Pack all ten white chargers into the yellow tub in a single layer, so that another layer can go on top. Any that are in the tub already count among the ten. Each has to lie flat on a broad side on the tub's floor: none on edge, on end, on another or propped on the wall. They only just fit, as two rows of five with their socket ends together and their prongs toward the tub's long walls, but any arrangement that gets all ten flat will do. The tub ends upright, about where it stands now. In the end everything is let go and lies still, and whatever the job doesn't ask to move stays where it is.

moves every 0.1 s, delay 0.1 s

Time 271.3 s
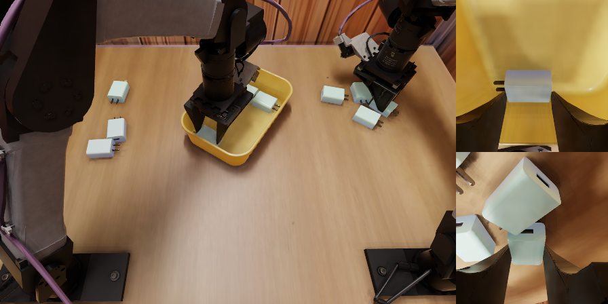C559 R589625355498600500571502571034 L490620335501600500584500446049

R474430506510498504490 L505453508506495497500
R459424501511497505490 L503431509510494496500
R442439488507496506490 L486424517513492495500
R433456482504497506490 L470421526515490494500
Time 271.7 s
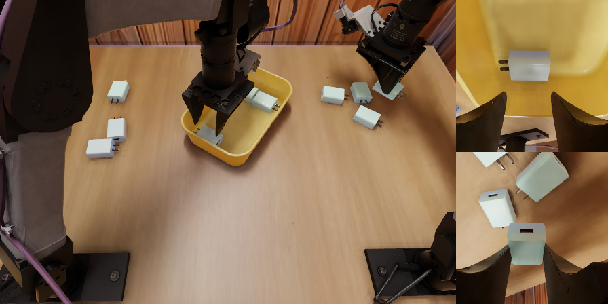C559 R578605354495600505567500574034 L490608335500600501586501449049

R429471477501497506490 L448446535514487496500
R427477476500498507490 L434473540512485498500
R427488475498499506490 L429489538509485499500
R426498475496500505490 L430494536507486498500
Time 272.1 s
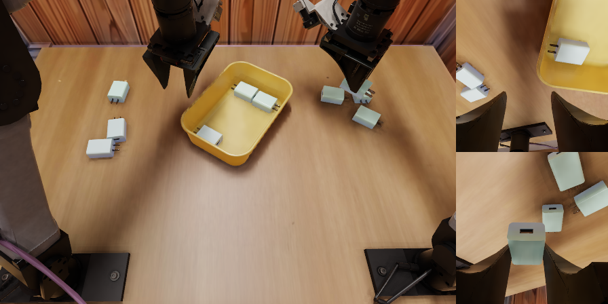C559 R555600345492600502561504579034 L470598348502599511594502467049

R426501473495500505490 L433497540507488497500
R426503473495500504490 L435502546508489497500
R427502472495500504490 L439517539505490497500
R426499473496499504490 L443531532502491497500
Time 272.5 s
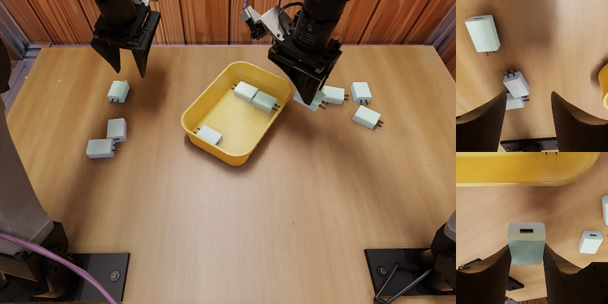C559 R530600336488599498555508583034 L445600363500598519599503485049

R427499473496500504490 L463533521501495497500
R428500473496500504490 L481531512501499497500
R435514478496500504490 L495524503499501497500
R441528483497501504490 L500519499498501497500
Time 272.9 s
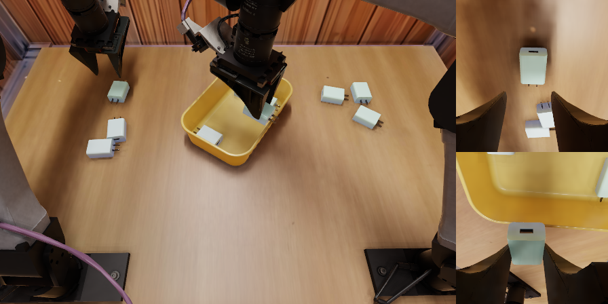C559 R506600327485599495551512585034 L433611369500598520600502491049

R466540487496502501490 L502512498
R486546490496502498490 L502507498
R502536493496502496490 L502503499
R506527497498502495490 L503502499
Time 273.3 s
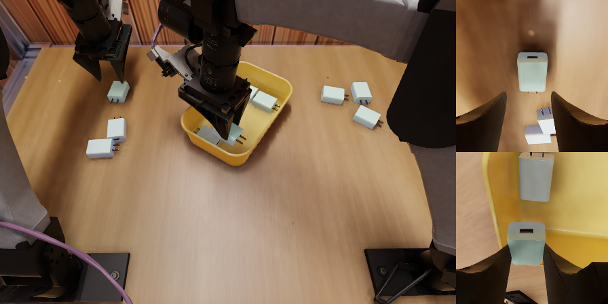C559 R498612324485599493551514585034 L433613369500598519600501491049

R503516499499501497490 L503502499
R502511500 L503502499
R502509500 L503502499
R502509500 L503502499
